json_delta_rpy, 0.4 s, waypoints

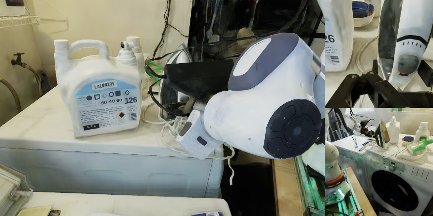R 474 260 109, 60 -70 -39, -75 -66 2, 64. Camera 334 719 358, 34 -81 -48, -91 -41 4

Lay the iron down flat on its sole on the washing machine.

{"arm": {"position": {"x": 6.9, "y": -16.6, "z": -6.0}, "rotation": {"roll": 0.3, "pitch": -1.0, "yaw": 0.2}}}
